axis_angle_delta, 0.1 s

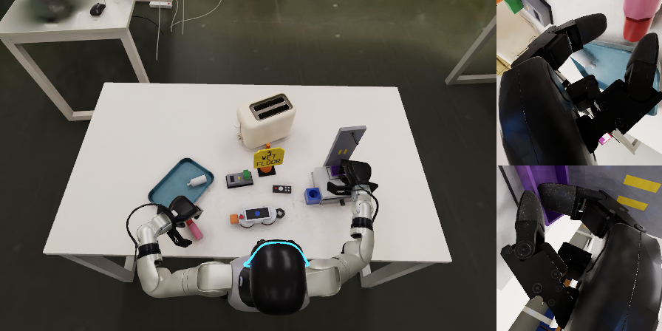R 397 -292 87, 36 10 -93, 92 10 37, 2, tips 7 82 126, 6 91 123, -40 45 61. L 227 262 42, 3 2 -100, -59 81 0, 37, tips -4 -64 132, -4 -106 134, -41 -42 56. Camera -120 48 1046, 50 1 -87, 1 -100 0

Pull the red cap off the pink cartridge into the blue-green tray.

right rotation: 0.37 0.93 0.01 0.1; gripper: 0.0; thumb: 0.0 0.0 0.0; index: 0.0 0.0 0.0
left position: -0.1 0.2 -1.5; rotation: 0.48 0.61 0.63 0.8; gripper: 4.2; thumb: 0.0 0.0 0.0; index: 0.0 0.1 0.0
